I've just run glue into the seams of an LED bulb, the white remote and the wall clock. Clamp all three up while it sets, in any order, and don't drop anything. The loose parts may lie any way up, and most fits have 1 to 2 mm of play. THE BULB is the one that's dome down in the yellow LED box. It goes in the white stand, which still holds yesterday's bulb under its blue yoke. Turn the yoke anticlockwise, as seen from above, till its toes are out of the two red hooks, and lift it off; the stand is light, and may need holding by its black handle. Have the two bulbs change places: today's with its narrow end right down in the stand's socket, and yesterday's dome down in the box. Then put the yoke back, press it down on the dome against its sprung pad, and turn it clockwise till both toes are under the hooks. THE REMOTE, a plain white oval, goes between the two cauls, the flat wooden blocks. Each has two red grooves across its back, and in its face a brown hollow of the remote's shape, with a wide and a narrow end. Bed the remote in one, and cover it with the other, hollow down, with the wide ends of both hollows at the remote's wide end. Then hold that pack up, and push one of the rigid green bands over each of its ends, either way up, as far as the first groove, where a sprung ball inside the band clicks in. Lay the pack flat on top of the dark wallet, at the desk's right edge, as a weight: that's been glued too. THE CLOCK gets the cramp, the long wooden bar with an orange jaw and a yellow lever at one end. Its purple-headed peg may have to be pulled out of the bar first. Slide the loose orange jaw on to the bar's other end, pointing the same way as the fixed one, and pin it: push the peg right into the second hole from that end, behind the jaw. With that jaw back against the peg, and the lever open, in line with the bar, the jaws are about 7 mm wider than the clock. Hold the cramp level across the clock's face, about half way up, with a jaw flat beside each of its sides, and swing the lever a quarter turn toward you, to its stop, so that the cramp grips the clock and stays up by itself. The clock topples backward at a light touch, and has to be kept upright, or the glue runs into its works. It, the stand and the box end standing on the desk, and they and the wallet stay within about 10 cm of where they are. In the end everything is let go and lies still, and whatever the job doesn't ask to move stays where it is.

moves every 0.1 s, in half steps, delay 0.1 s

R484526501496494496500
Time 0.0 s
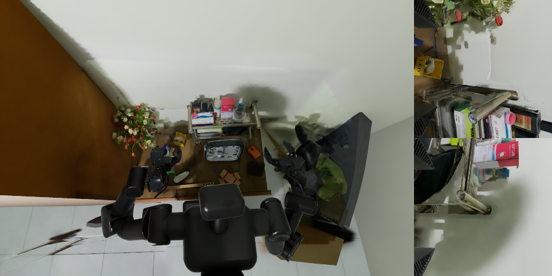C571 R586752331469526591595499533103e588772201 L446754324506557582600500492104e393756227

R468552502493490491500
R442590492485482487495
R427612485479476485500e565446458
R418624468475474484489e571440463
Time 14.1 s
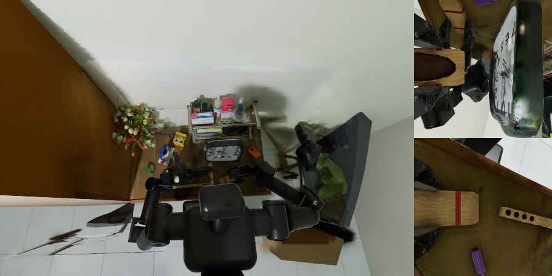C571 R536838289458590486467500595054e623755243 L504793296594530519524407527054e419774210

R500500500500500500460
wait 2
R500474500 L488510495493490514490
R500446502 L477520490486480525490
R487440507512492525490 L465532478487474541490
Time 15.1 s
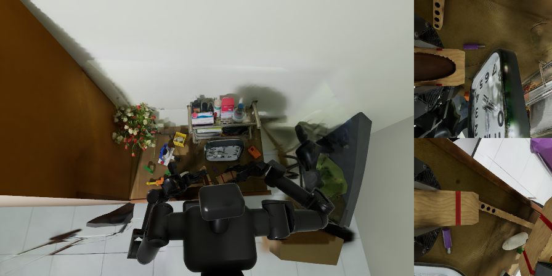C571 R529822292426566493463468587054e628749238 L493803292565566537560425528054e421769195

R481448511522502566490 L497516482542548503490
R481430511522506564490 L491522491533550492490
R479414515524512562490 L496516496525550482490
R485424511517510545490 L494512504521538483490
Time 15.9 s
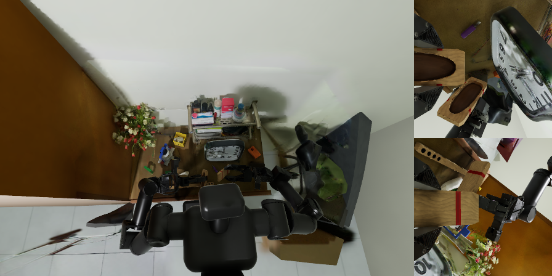C571 R523800294401511508499436577054e620759233 L495806288587545519549417473054e411768206

L498504498
L498504498
hold
hold
hold
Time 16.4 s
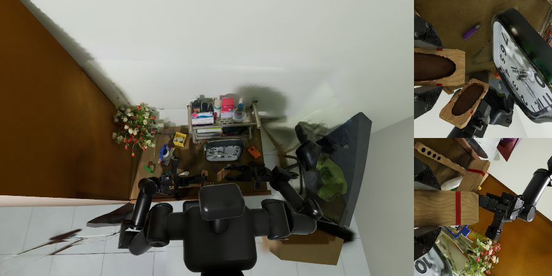C571 R523800295401511508499436577054e621758233 L494806288587546519549417473054e409767206

hold
R522482499 L498498502516508501490
R544464497 L494498502532516504490
R550464497 L492492497548524507490
R544468495 L490494493557530510490
R524484498 L493496487561532510490
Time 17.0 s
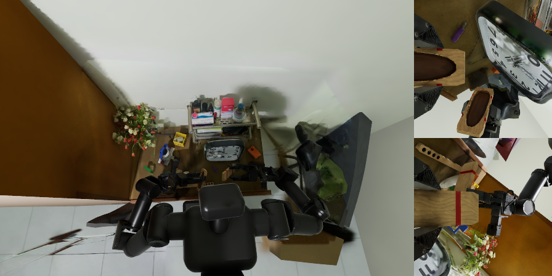C571 R532792294401511508499436577054e625753232 L492805290588543521546435440054e404761204

R508496499 L493498487561532510490
L493502485559532512490
L489504491561530514490
L490504493561528514490
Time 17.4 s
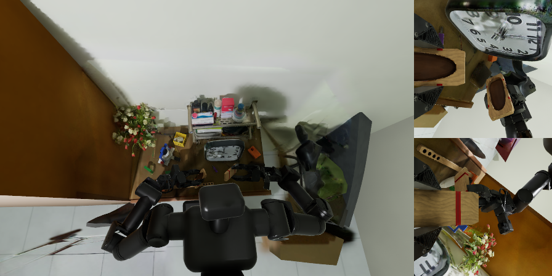C571 R532792294401511508499436577054e627751232 L490804290589541521532476408054e397754202

L490504495559528516490
L490504497557530518490e479484519
L490504501559530520490e478486525
L488506503561530522490
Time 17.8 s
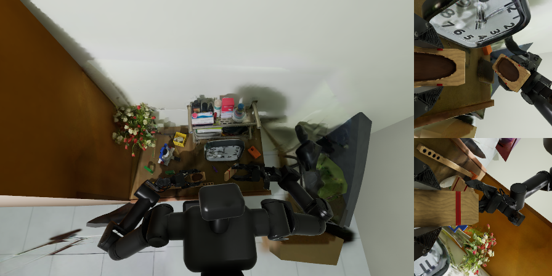C571 R533792294401511508499436577054e627751232 L488805289587544520511523403054e394751204

L490504503561532522490
L489504507557534524490
L491504509556534526490
L491504511556534528490
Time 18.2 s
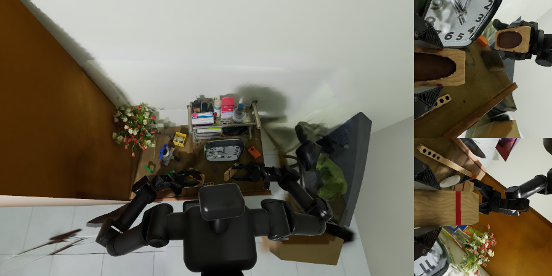C571 R533792294401511508499436577054e627751232 L486807289584551519481561423054e391750209

L493506510554536530490e481486537
L495506510552538532490e481486543
L495504508550542533490
L499504508546544533490
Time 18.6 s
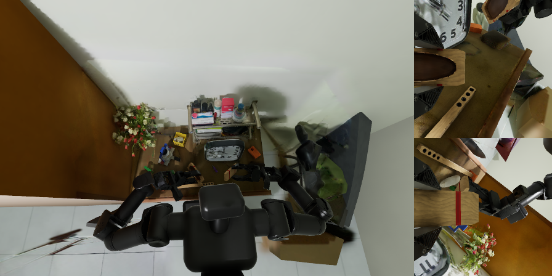C571 R533792294401511508499436577054e627751232 L484810290575564518447574459054e389748217

L499506510544546535490
L501508512542548537490
L501508514540550537490
L505506516536552536490
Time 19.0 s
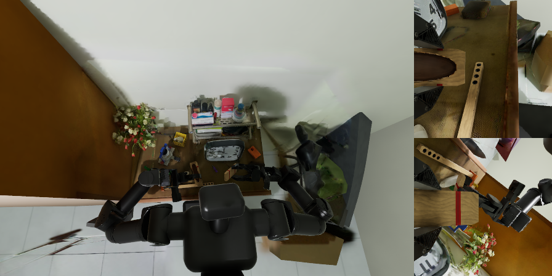C571 R533792294401511508499436577054e627751232 L483814290560579514420561503054e390751228

L507508517532552536490
L511508521530554536490
L509512521526556538490
L513514521520558537490
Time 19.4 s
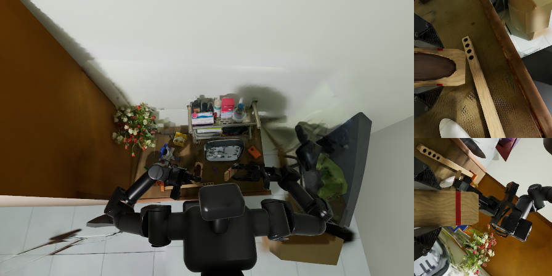C571 R533792294401511508499436577054e627751232 L482819290539592509417531546054e397756245

L515516519516560537490
L515520519512562537490e563482631
L513522517508562537490e569464631
L507524520505562540490
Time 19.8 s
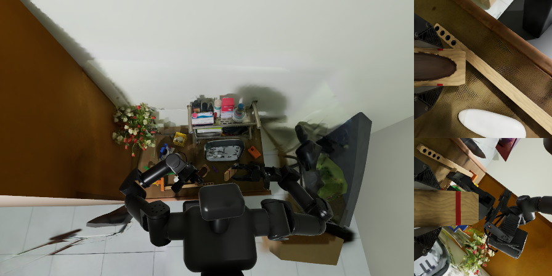C571 R533792294401511508499436577054e627751232 L483825291515599503439507579054e411755268

L509526519501562540490
L511528517496560536490
L511528515492556536490e621408610
L504516522496546528490
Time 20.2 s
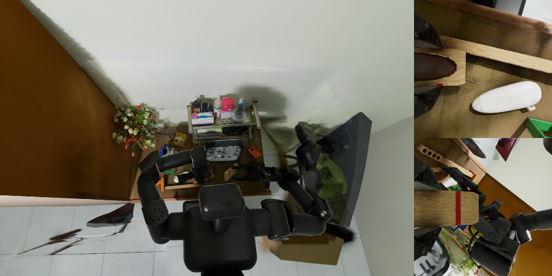C571 R533792294401511508499436577054e627751232 L484833290489599495476502597054e430747288

L504506528501536520490
L501502514501516512490
L504498506502506504490
L500498506
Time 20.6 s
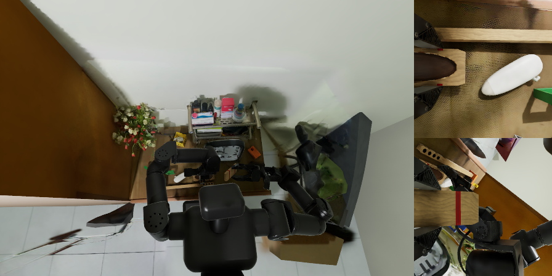C571 R533792294401511508499436577054e627751232 L485834293479598498491500600054e442737297

hold
hold
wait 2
L500510502
L500522502
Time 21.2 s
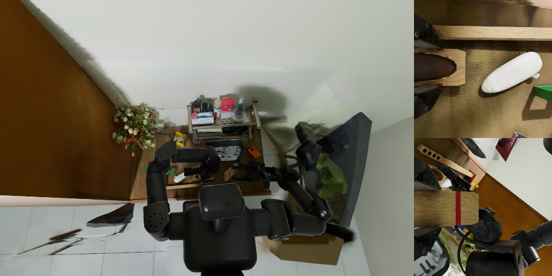C571 R533792294401511508499436577054e627751232 L485835294479598498491500600054e443737297

L500524498
L502520496e511482509
L502510498e511476511
L495500508
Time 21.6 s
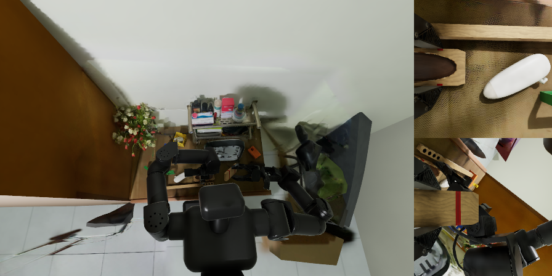C571 R533792294401511508499436577054e627751232 L485839293480598497491501600054e443738297

hold
hold
hold
hold
L500500500502500500516
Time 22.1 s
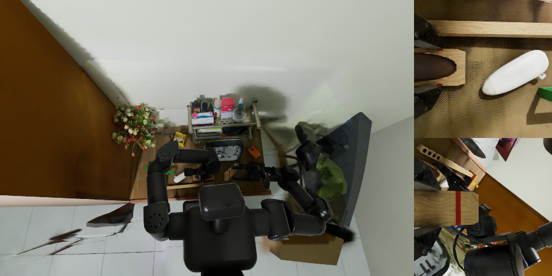C571 R533792294401511508499436577054e627751232 L485839294479598498491500600054e444736297

L500500500502500502516
L500500500500500502514
L500500502500500500506
hold
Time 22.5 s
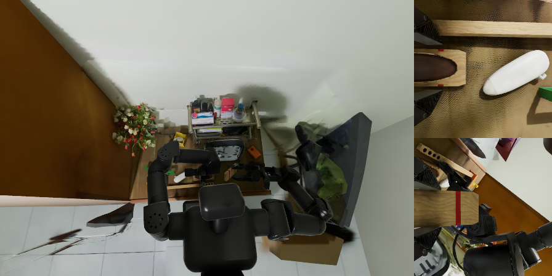C571 R533792294401511508499436577054e627751232 L485839294479598498491500600068e444736297

hold
hold
hold
hold
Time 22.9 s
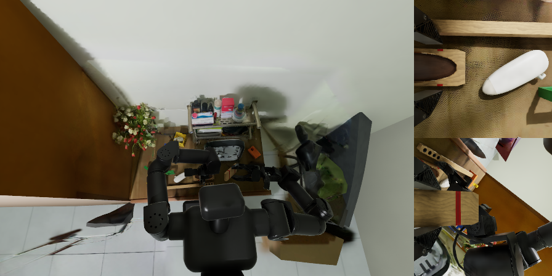C571 R533792294401511508499436577054e627751232 L485839294479598498491500600068e443735298

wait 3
L504472500
L506446500
L480442493501496490500e449434513
L451450479499492482500e394434497
L399476477498470476500
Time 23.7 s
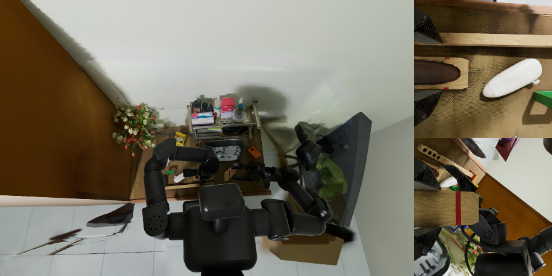C571 R533792294401511508499436577054e627751232 L482829290486599496489502599068e432729295

L381502480496448468500
L376508494495440488496
L389502515495444512500e427474453
L434492530501462518500e488466499
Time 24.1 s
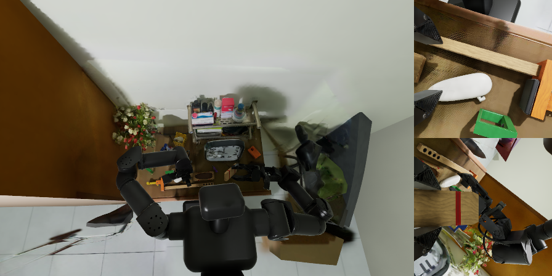C571 R533792294401511508499436577054e627751232 L460829289497600491453507588066e406725285

L456482527505478520500
L485486515503492512500
L495496508
L500502502
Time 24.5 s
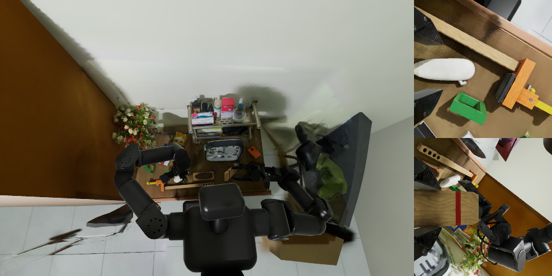C571 R533792294401511508499436577054e627751232 L455827293489599492445500584065e405721286

hold
hold
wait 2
L496522502
L492544501
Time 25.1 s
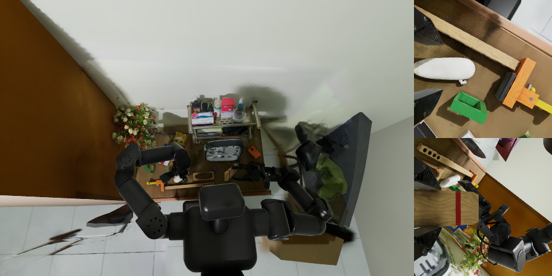C571 R533792294401511508499436577054e627751232 L454828293489599493445500584065e406722286

L492550495
L497546492
L500526494
L500510494
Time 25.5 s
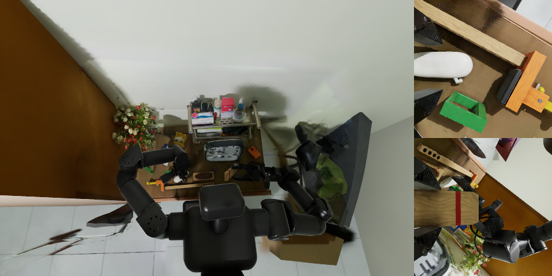C571 R533792294401511508499436577054e627751232 L453837293488599492445500584065e406726285

L500502498500498500460
L500500500500498500460
L500500500500500500460
L498500500500500500462
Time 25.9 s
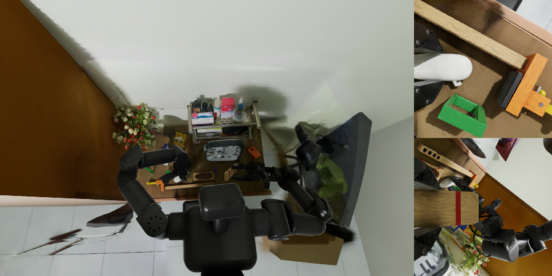C571 R533792294401511508499436577054e627751232 L453837293489599492445500583040e407726285

L498500500500500500462
L500500500500500500462
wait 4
L500474500
L500448500
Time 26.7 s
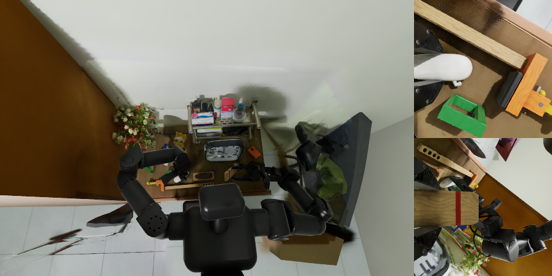C571 R533792294401511508499436577054e627751232 L453835292488599491445501583040e406725285

L514452507504474498490
L527468510510450499490
L530488504508438499490
L532498500508434499490
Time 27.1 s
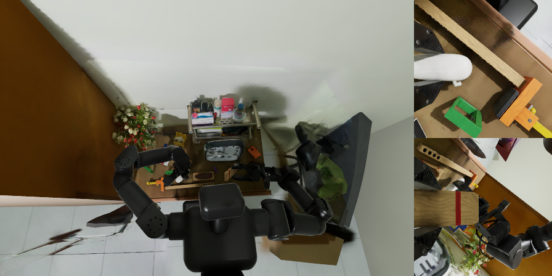C571 R533792294401511508499436577054e627751232 L458828293492599493422498563040e402723282

L532502498506430498490
L535504492504430496490
L536502494504430496490
L537502490502432496490
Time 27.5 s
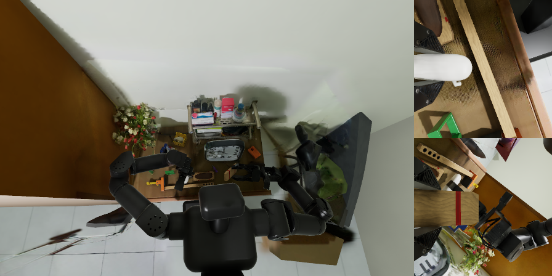C571 R533792294401511508499436577054e627751232 L465829294496600496401497515040e398727277

L539502491502432494490
L539502491502432494490
L539502489500432494490
L541502489498432494490
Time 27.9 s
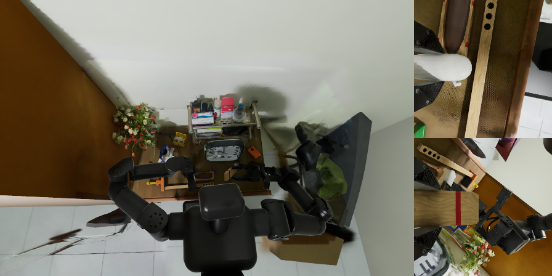C571 R533792294401511508499436577054e628750232 L473829295501600498407500464040e396733272

R506486476 L543502489496432494490
R511472453 L547502489497432492490
R514472445 L547502489497432492490e532562494
R511476449 L549502487497432492490
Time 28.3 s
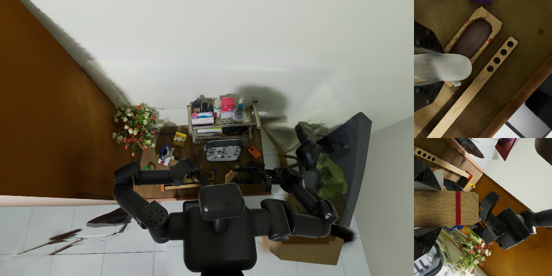C571 R534787287401511508499436577054e631745229 L479829295506600500438503422040e401743271

R506488470 L551502485495432492490
R503498488 L551502487495434490490
L549500491495438490490
L547502489493440491490
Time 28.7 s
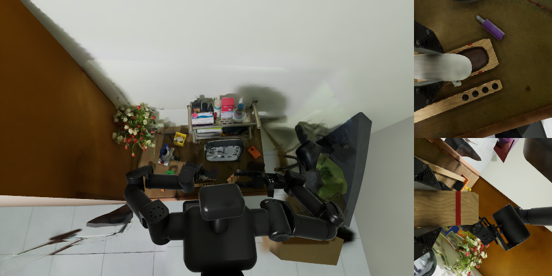C571 R535786283401511508499436577054e633740227 L487829294510599501484503401040e411756268

L539502493494456494490
L531510482490462493490e563586426
L519512479492476495490e539552451
L509514481494492498490
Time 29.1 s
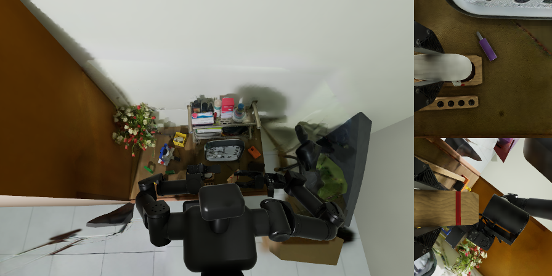C571 R535786284401511508499436577054e633740227 L492829294513599502508501400040e420768261

L502504496
hold
hold
hold
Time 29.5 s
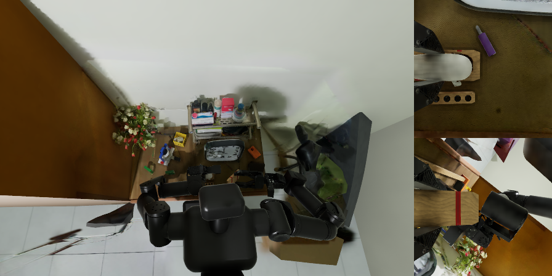C571 R535786284401511508499436577054e633740227 L492830294514599501508500400040e422771258

hold
L498514504
L496528506500498498490
L494532500
L494528494
L496516496
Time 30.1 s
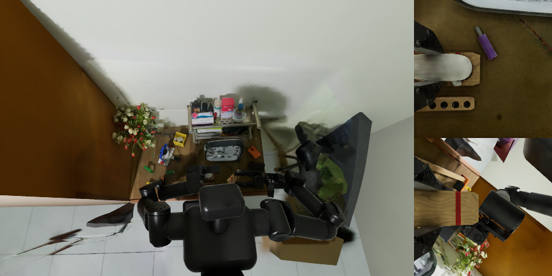C571 R535786284401511508499436577054e633740227 L492835295515599502509501400040e422772254

L498506496
L498504498
L498504498
L498504498
L498504498
L498504498
L498504498
L498504498
L498504498
L498504498
L498504498
L498504498
L498504498500500502516
L498504498500500502516
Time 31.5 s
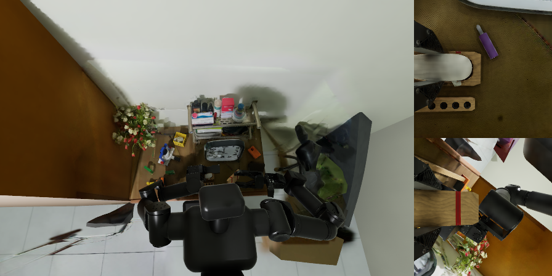C571 R535786284401511508499436577054e633740227 L492835295515599502509501400040e422773253

L498504498498500500513
L498502500500498500506
hold
hold
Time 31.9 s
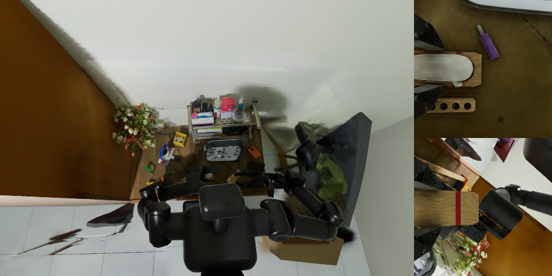C571 R535786284401511508499436577054e633739227 L492836295514599502510501400054e422773253

hold
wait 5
R488530501495500486490 L488474499
R478560503492500471490 L476448500
R462590497487496453490 L444438502503510484505
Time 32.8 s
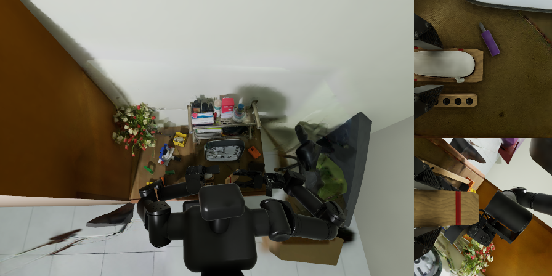C571 R533792285403522508493439579054e633739228 L490831293515599501510499401054e416770249

R450612497482496439490 L418440498504520468505
R442596496482498439490 L402466489508510464515
R458542499488500465490 L429482489514502471513
R454534503490502467490 L433494479512502471509
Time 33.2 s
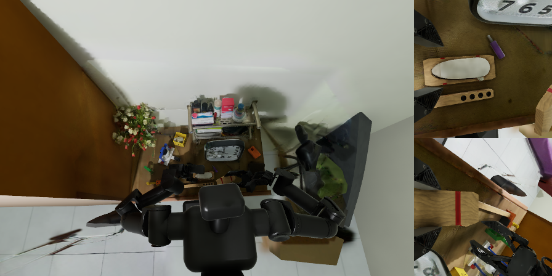C571 R524811285419558503472457586054e632742230 L477821295539592506499506400067e399761231

R470538504492502469490 L449490483512504473500
R446520502490506473490 L440486492528494478507
R464522506490508473490 L469492490521494485507
R440516502488512471490 L466494476521492485505e479428424
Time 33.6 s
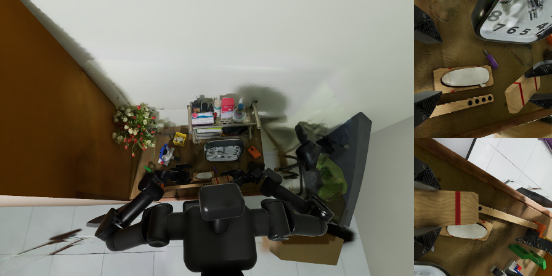C571 R518820285435576500467472590054e624754232 L470817294555581520501523403074e390748211

R460520505490512473490 L482488493521494487500e485448453
R424504501481522483490 L477502480512496495500
R423522509474538474490 L492486497522496494500
R414510498475532488490 L492492495512494497500
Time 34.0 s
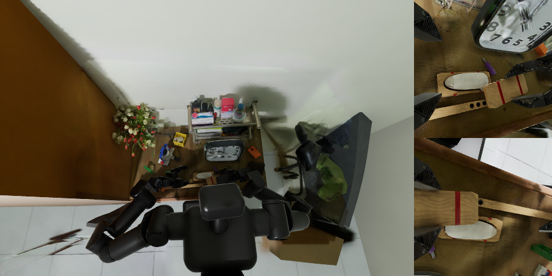C571 R509827288455589499483492598054e608769238 L468813295560571536507541409075e388740202

R434504498482522499490 L497502492
R474504504492512499490
R490500499
hold
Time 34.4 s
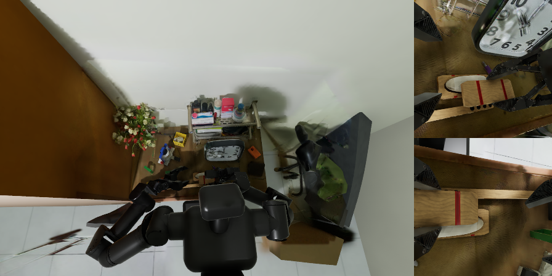C571 R501827287455589497492499600054e593777244 L467813294560571537509540409075e389739198

hold
R477502514500498500490
R456502531500496502490
R447506537500494504490
R454516535
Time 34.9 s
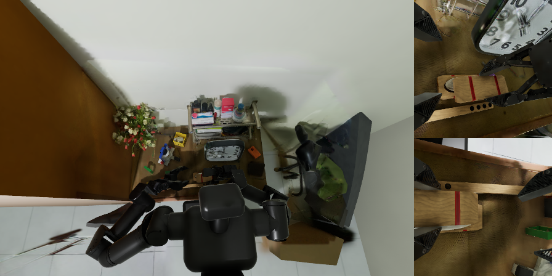C571 R495828291454589495490500599054e589778247 L467813294560571537509540409075e389739198

R476522522
R491524509
R500516502
R500504498
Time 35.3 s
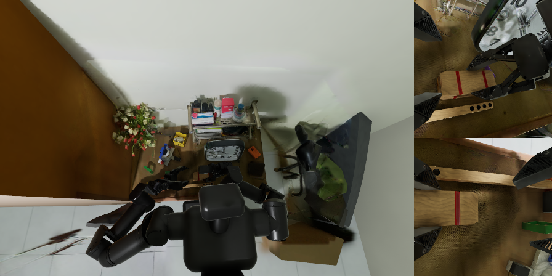C571 R492832294454589495489500599054e585778249 L467813294560571537509540409075e389739198

hold
hold
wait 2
R500500500502500500521
R500500500502500500521
